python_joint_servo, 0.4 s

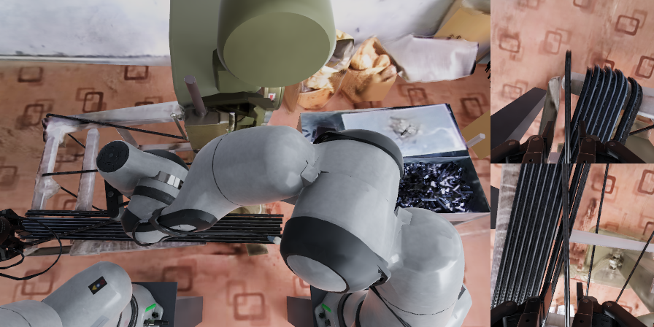R joints 37 30 26 -113 -19 137 -31, 289 233 240, -1 0 -100, 97 26 -1, 33. L joints 41 -8 18 -164 5 155 -51, 187 603 240, 0 -1 -100, 96 28 0, 32. Camera 55 -19 1130, 38 0 -92, 0 -100 0
right.servo_j([0.637, 0.516, 0.461, -1.967, -0.330, 2.392, -0.545])
right.gripper.move(0.033)
left.servo_j([0.714, -0.146, 0.320, -2.869, 0.081, 2.712, -0.896])
left.gripper.move(0.032)

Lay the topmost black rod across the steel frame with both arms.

right.servo_j([0.643, 0.525, 0.458, -1.955, -0.336, 2.385, -0.546])
right.gripper.move(0.032)
left.servo_j([0.715, -0.150, 0.322, -2.875, 0.095, 2.717, -0.904])
